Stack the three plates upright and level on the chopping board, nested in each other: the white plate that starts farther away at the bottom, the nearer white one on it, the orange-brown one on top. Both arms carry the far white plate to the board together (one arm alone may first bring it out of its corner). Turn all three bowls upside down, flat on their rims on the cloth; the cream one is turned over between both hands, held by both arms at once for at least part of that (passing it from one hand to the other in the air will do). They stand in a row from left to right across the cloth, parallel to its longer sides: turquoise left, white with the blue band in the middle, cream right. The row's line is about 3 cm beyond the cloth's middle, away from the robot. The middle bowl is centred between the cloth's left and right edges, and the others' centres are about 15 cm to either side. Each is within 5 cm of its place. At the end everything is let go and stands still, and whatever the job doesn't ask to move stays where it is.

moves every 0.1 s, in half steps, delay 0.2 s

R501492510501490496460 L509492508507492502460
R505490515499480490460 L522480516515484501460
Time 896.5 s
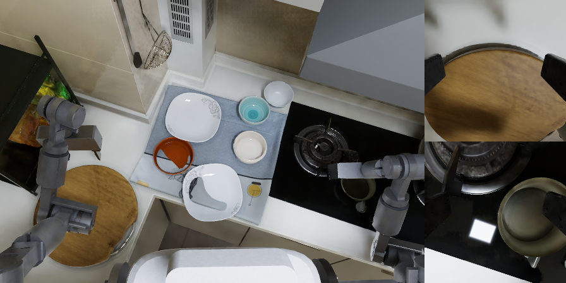C567 R609787351501596528600499502094e626772286 L394787362500600497600501502094e389759308

R506484525502474487460 L528476522520476504460
R508480531501470485471 L531472526522472503471
R508478531501468485485 L534470527522472503485
R509478533501470485500 L533470525523472505500
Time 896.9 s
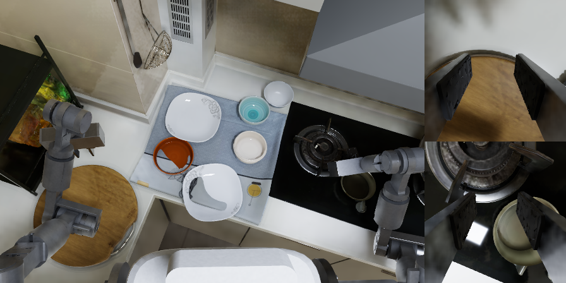C567 R609783357503595531597490521027e628768292 L397783366494599508598504520028e394760308

R508480531501470483500e536470533 L531472526523474505500
R508478531503468482500e538470532 L533472525523474505500
R511478532503468484500 L533470525522472503500
R509480533501470485500 L533470525522472503500
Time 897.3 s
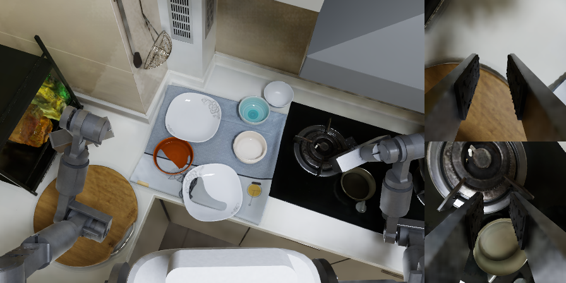C567 R610777364506593535588478543025e634763299 L403778371485596523591504542025e402761308

R509480533501470483500 L531470526523472505500
R508478531501470485500 L530470526523474505500
R507482527502474487500 L528474522520478504500
R507488521500478487500 L526478517516480503500
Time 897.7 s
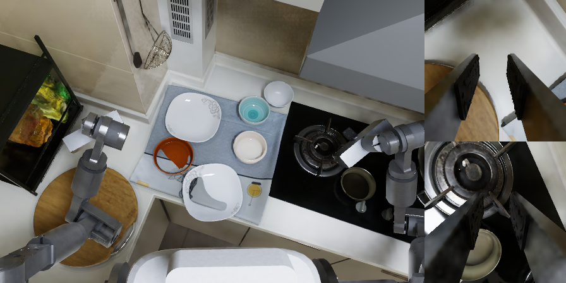C567 R611771372508592539572467561025e639757305 L408771377474590535580499560025e409761308

R505496509499488492500 L516486510508490499500
R504504499 L509494503e496498506
R503506497 L505496503e493498504
R503506497 L504496501
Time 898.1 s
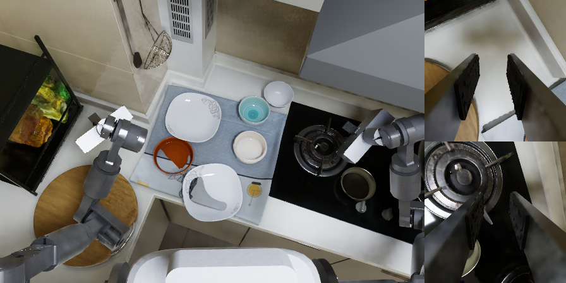C567 R611769376509591542563463568025e641754308 L411770379470587538574497567025e414761308

R503506495 L504496501
R503506495 L505496503
R503506495 L505496503
R503508495 L506496500
R503508495 L506496500
R501504497 L505496503
R501504497 L505496503
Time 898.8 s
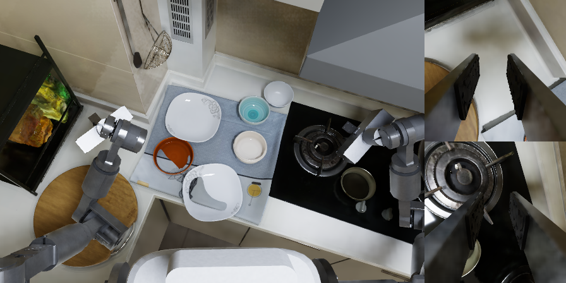C567 R611769376509591541563463568025e641754307 L411770379470587538574497567025e413761308

R501504497 L504498501
R503504497 L504496501
R503504497 L506496500
L505496503
L505496503
L504496501
L506496500
L506496500
L505496503
L505498503
L504498501
L506496500
L504496501
L505496503
L508498504504498499500e505502496
L513506506510494497500e504510486
L522516510517490494500e503520472
L533522512523488494500e505530458
L542524514529486491500e506534448
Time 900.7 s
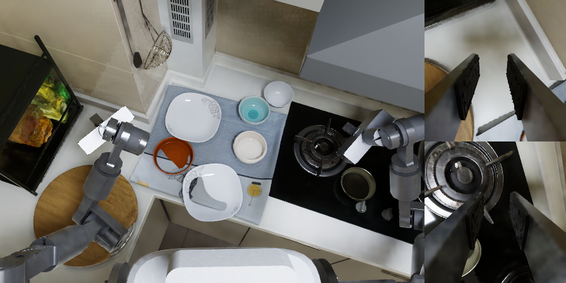C567 R612769375509591541563463568025e641754307 L413771380469585542571491570025e413763304

L554526512534486487500e507538437
L567526506537488484500e506542427
L577520498537492479500e506540422
L587516491536496476500e508536420
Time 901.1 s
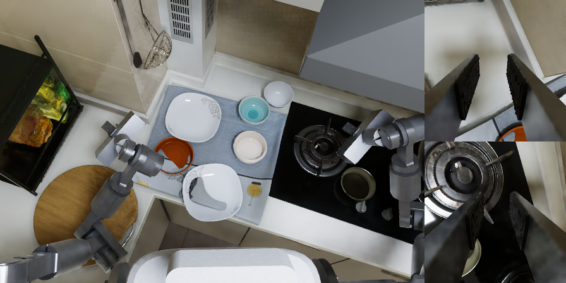C567 R612769375509591541563463568025e641754307 L424777383469574559561467572025e414771292

L593508482535498472500e508532420
L593502476530500469500e508526426
L589498471526502470500e507520432
L579494470521502474500e507514443
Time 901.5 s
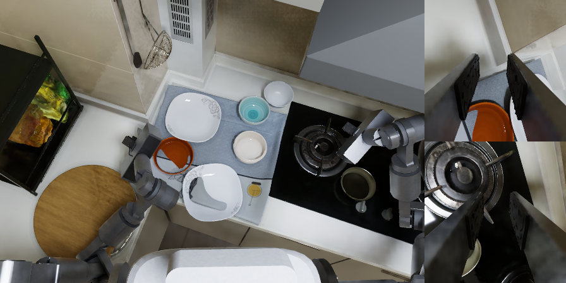C567 R612769375509591541563463568025e641754307 L443780380482561577550439561025e414778276

L559492475514504479500e507510458
L534492487506502487500e505504477
L513494496503500495500e504500494
L503494501
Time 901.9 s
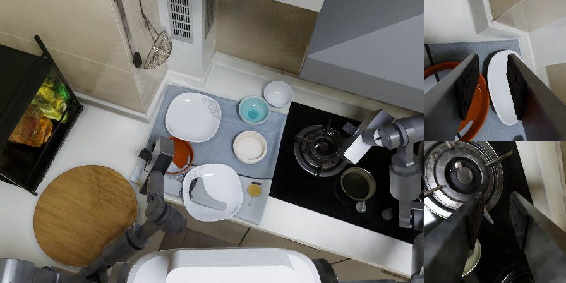C567 R612769375509591541563463568025e641754307 L456779374492554584542426552025e415780266

L501496502
L501496504
L501494504
L501494502
L501494502
L501496502
L501496502
L501494504
L501494504
L501494502
L501494502
L501496502
L501496502
L501494504
L501494504
L501494502
L501496502
L501496504
L501494502
L501494502
L501494502
L501494504
L501496504
L501494502
R478506509500494500500e489504504 L501494502
R420522532504476499500e455514510 L501494504
R350536555510454497500e418528514 L501494504
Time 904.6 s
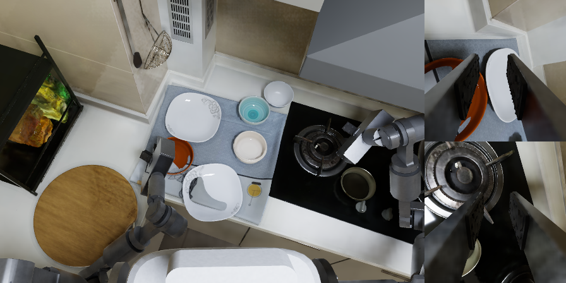C567 R611770376510591541563463568025e637756308 L456779374492554584541425552025e415780265

R286544561513438494500e385532516 L501494502
R246540553518430492500e368530514 L501496502
R225528535523428493500e361526505 L501496502
R245510511525434492500e373516497 L501494502
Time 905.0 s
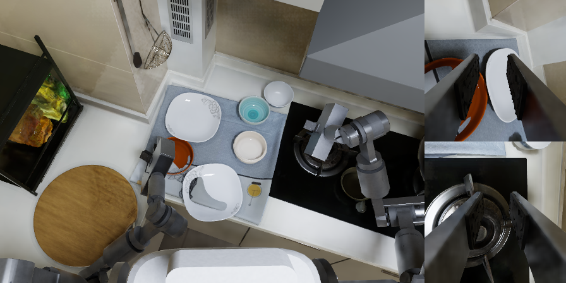C567 R570778388494586551527452584025e619760310 L456779374492554584541425552025e415780265

R291500496523446493500e399510493 L501494504
R367496493515468495500e435504494 L501494504
R448496494506488498500e474500498 L501494502
R489500497 L501496502
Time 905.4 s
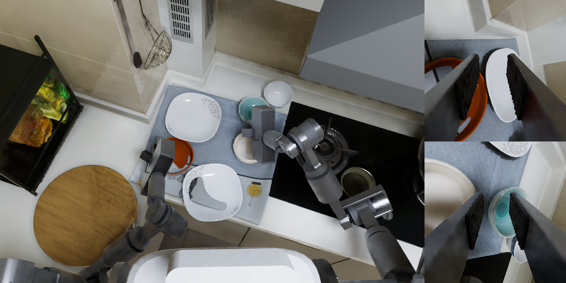C567 R524779388477578558490439578025e599763310 L456779374492554584541425552025e415780265

L501496502
L501494504
L501494504
L501494502
L501494502
L501494504
L501494504
L501496502
L501496502
L501494502
L501494502
L501494504
L501494504
L501494502
L501496502
L501496504
L501494502
L501494502
L501494504
L501494504
L501496502
L501496502
L501494502
L501494502
R465518497501490497500e487500498 L501494504
R388562486503468489500e455498498 L501494504
R339596470504454480500e432494499 L501494502
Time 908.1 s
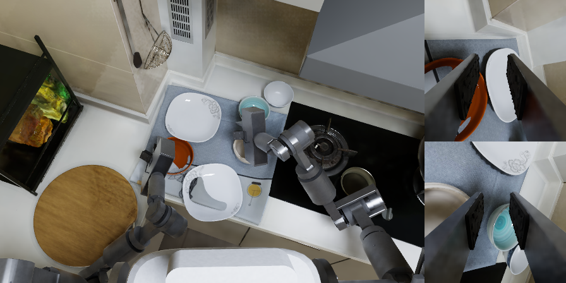C567 R523781389476578558487438578025e593763309 L456779374492554584541425552025e415780265

R367578467505462484500e442494498 L501496502
R443532485503484495500e474498498 L501496504
R487506498 L501494504
L501494502
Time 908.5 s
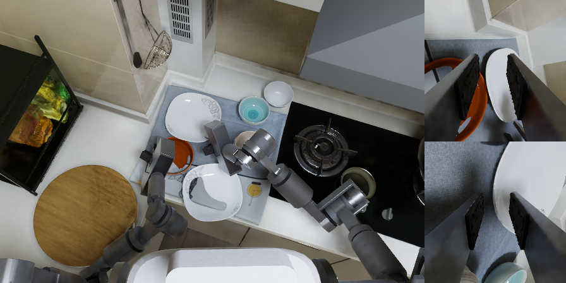C567 R496795383470579553462439569025e585762309 L456779374492554584541425552025e415780265

L501494502
L501494502
L501494502
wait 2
R508504504499492498500
R516510510499486498500
R509518516500494500500
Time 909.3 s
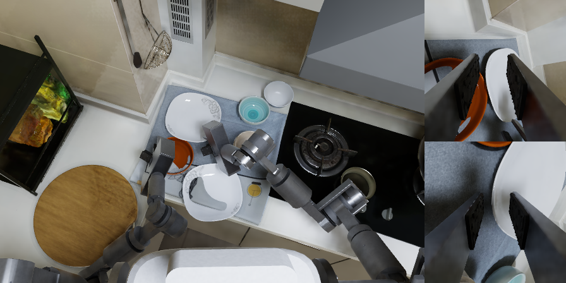C567 R497796383469579552460439569025e586762309 L456778374492554584541425552025e415780265

R496522514
R492520513
R490518514
R490518516
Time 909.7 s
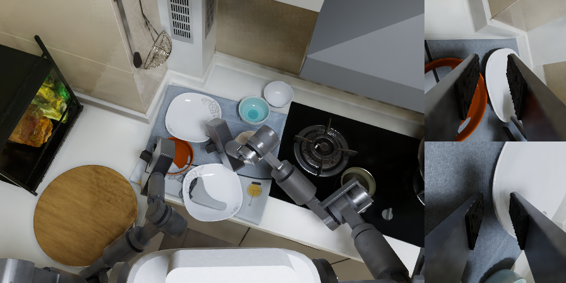C567 R499800387468580552459439568025e588762310 L456778374492554584541425552025e415780265

R490516516
R494510508500500500475
R498502501500500500475
R496498501501500502492
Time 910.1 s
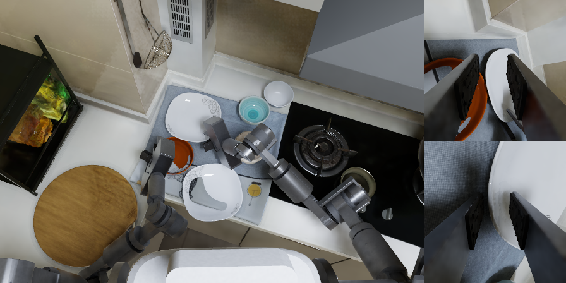C567 R497803390468579552458439568017e587762310 L456778374492554584541425552025e415780265

R499502498500500500494
R499502498500500500494
R501502497500500500494
R501492497506500504494
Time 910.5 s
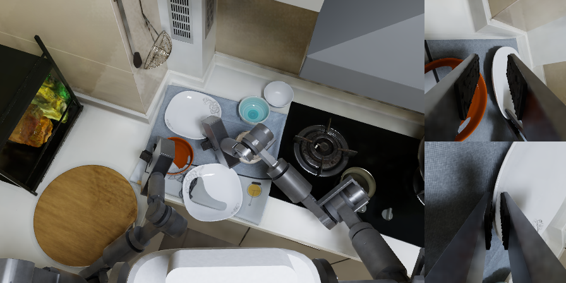C567 R495801391467578553458438566006e587762310 L456778374492554584541425552025e415780265

R501484497513500508494
R503478497521502514495
R503470495527502519500
R495468478516500510500
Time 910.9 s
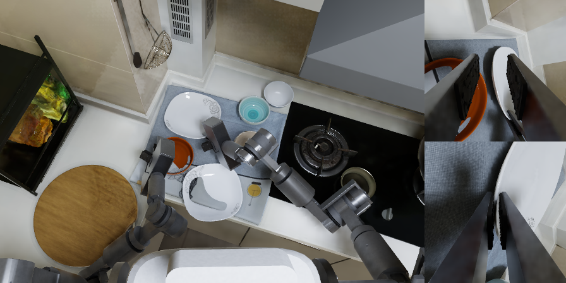C567 R496799390463572559463430561003e589765307 L456778374492554584541425552025e415780265

R485464467
R478460463
R477458461
R477458461
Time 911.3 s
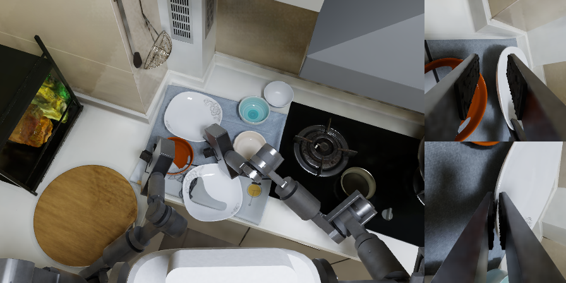C567 R494793383461566564465425556003e592768301 L456778374492554584541425552025e415780265

R475458462
R484474476
R496492495
hold
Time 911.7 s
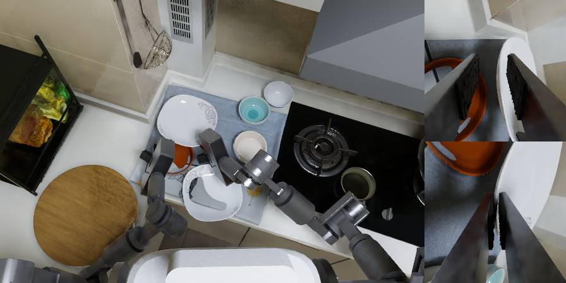C567 R490785377460566564465425556003e587768301 L456778374492554584541425552025e415780266

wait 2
L505512522497506503500e494496519
L512532557491516511500e481490552
L510530564492518513500e479486559
L503512535497508505500e487492532
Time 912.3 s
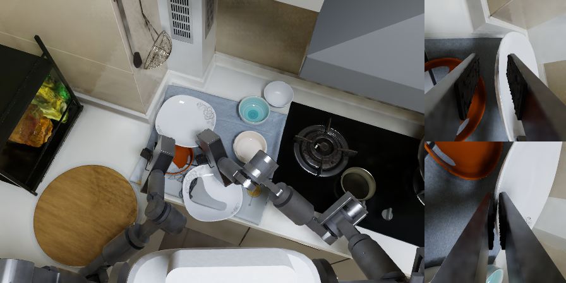C567 R489785376460566564465425556003e586768301 L458781380495556583546428552025e414780269

L501502508
hold
hold
hold
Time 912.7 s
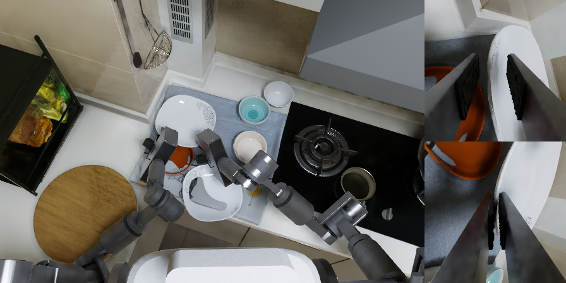C567 R489785376460566564465425556003e586768301 L458783384496557582550430551025e412778274

L500500500500500500475
L500500500498500501475
L500500500500500500494
hold
hold
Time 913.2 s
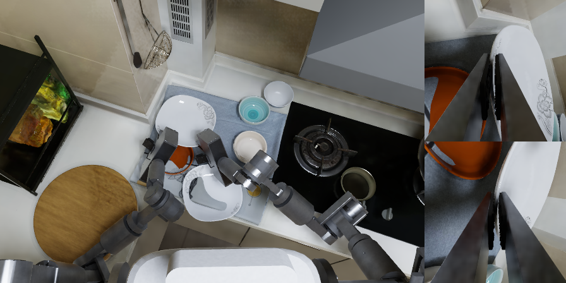C567 R490784376460566564465425555003e586768301 L458783384496558582551431551003e412778274

hold
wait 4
R498500492502496499498 L498502488499496498498
R496502487501492497498 L494502477501492497497
R495500485501490496498 L493504473503490497498
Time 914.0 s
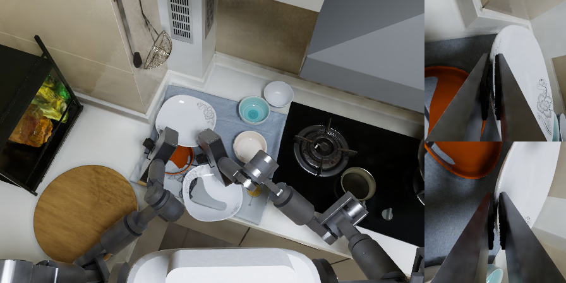C567 R490785376460565564464424555003e587768301 L458783383496557582550430551003e412779273

R496500487503490497498 L493504473503490497498
R496500487503490497498 L493506473502490499498e525506460
R497500490501492497498 L496504480500494500498e522504470
R497500490501494497498 L498504480499494498498
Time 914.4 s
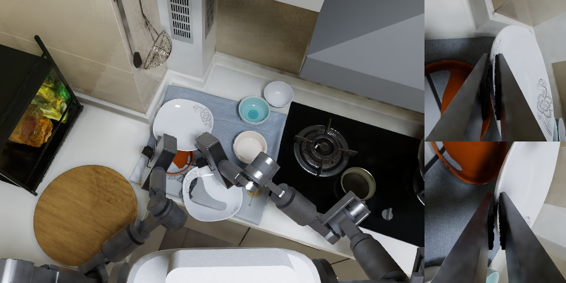C567 R489785373457565562459424551003e589768301 L456784378491556583545428553003e414780268

R496500489503492497498 L494504477501492497498
R496500487503488497498 L493506473503490497498
R496500487503488497498 L493506473503490497498
R496500487503490497498 L493504473501490497498
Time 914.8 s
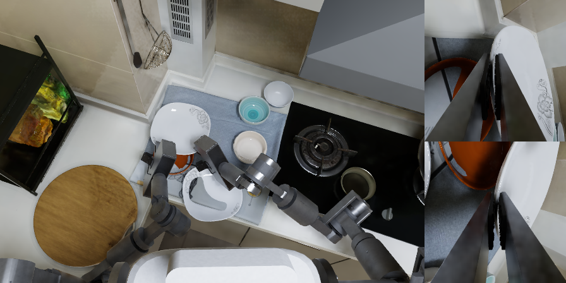C567 R487784370454565560454425546003e591768302 L455785373486555583539426555003e417781261

R497500490501494497498 L496502482500494500498
R495500491501494497498 L494502483500494500498e517500475
R490500489500490500498 L490500476500490500498e522500470
R488502489500488500498 L489502472500488500498
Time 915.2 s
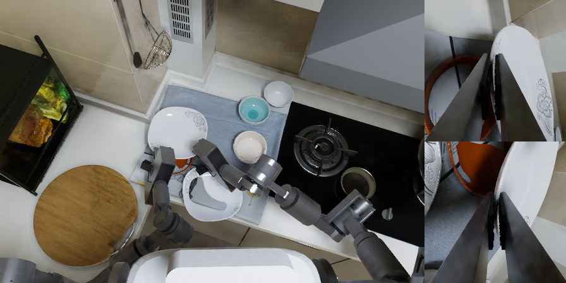C567 R486784368451565558450425542003e593768303 L454785368482554582535425556003e420781256

R487500487500488500498 L489500474500488500498
R493500492500494500498 L493500483498494501498
R493500492500492500498 L493502483498494501498
R490500489500490500498 L490500476501490502498
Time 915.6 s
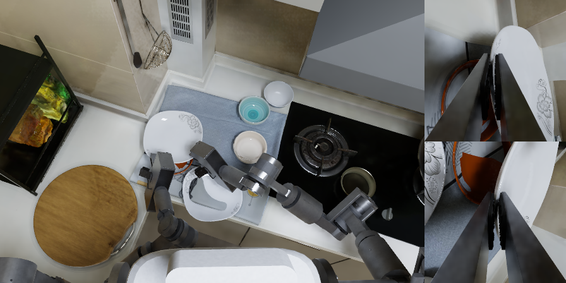C567 R484785365447565554447425539003e594767304 L451785363476554581530425559003e424781251

R487500487500488500498 L489500472501488502498
R488500489500488500498 L489500474500490500498
R491500492500492500498 L494500483500494500498
R489500493500492500498 L491502484498492501498
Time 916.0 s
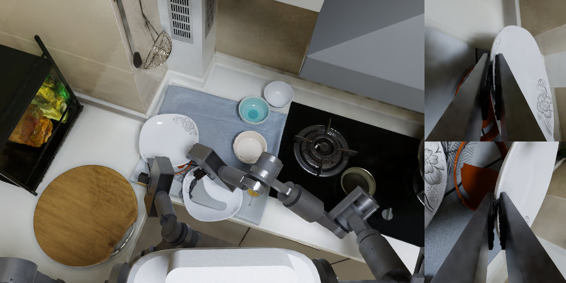C567 R481784362443565550444425534003e595766305 L449785358469554579525425561003e426780248

R482500491500490500498 L484500478498490501498
R480500492502490499498 L482500476500490500498
R481500494502490499498 L485502480500490500498
R483500493500490500498 L486500482500490500498
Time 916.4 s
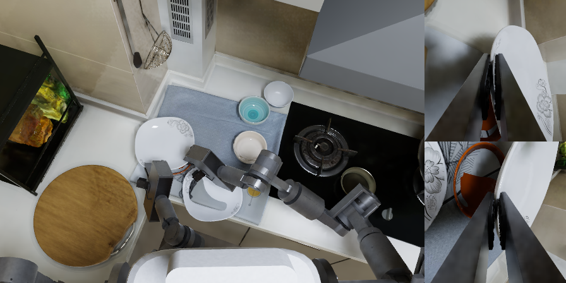C567 R479784361440565546442424531003e596765307 L447785355465554577522425563003e428780246

R482500491500488500498 L482500478501490502498
R480500490500488500498 L482500476501488502498
R483500493499490498498 L485500480498490501498
R480500492500490500498 L485500480498492501498
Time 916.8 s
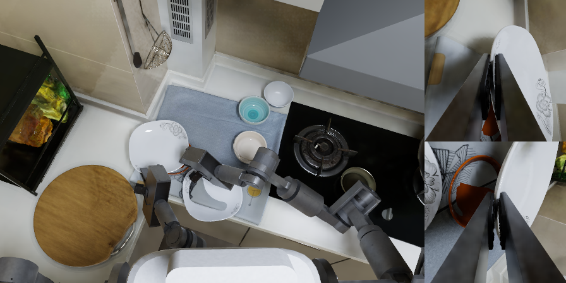C567 R475784359436565541440424525003e595764309 L443785350458553574517425564003e429780242

R478500490500490500498 L483500480500492500498
R478502490500490500498 L482500476500490500498
R478500490502488499498 L482500476500488500498
R478500490502488499498 L482500476498488501498
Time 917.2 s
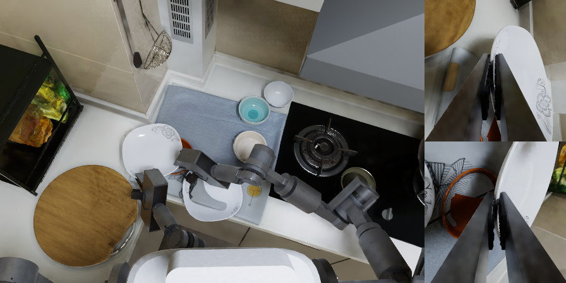C567 R470784357433565536438424521003e594762311 L440785345453553570512425565003e431779240

R478500490500490500498 L482500478498490501498e497500499
R478500490500490500498e482498497 L481500479500490500498e493502498
R485500494500494500498e485502494 L487500487
R485502492500494500498 L489502487501494502498
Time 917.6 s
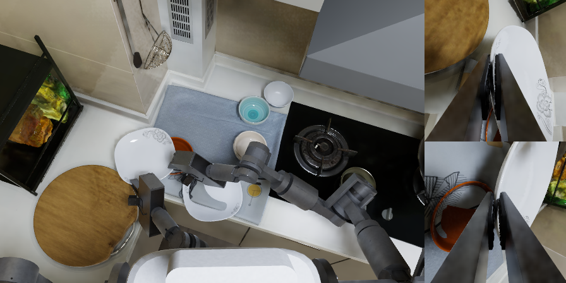C567 R465784354430565530436424516003e592761312 L436785341447554566506425566003e432779238

R480504490500492500498 L485504480501492502498
R477504488500492500498 L480504477500492500498
R477504488500492500498 L480504477498492501498
R475504489500490500498 L482504478498492501498
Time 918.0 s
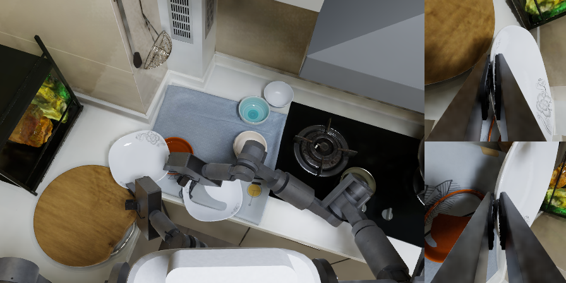C567 R462785353429565527436424513003e590761312 L433785338444553564503425566003e432779237

R475504487500490500498e477500493 L482504478500492500498
R477504488502492499498e475504489 L481504479500492500498
R485502492 L489502485
R485504492500494500498 L489502485500494500498
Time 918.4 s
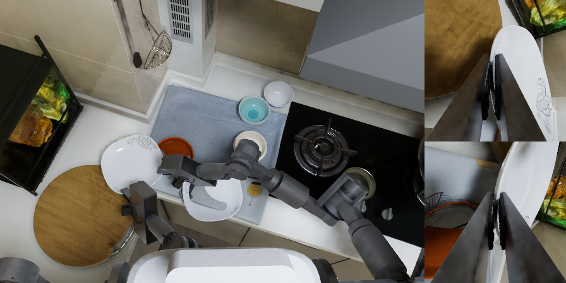C567 R456786350427565522435424508003e586760313 L429786332440554559498425566003e431779234

R479506488499492498498 L484506482500492500498e491502499
R479506486499492498498 L483506480498494501498e489504497
R477506487500494500498 L482506478499494503498
R477506487500494500498e479504488 L481506479501492502498
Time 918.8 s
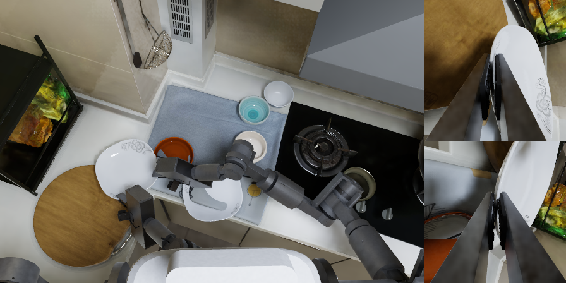C567 R452787347427565518434425505003e582760312 L426787329437554556495425566003e430779232

R477506487500492500498e477504488 L481506479500492500498
R476508485500492500498 L482506478498494501498
R484506488 L486504483
R484504490500496500498 L487504485500496500498
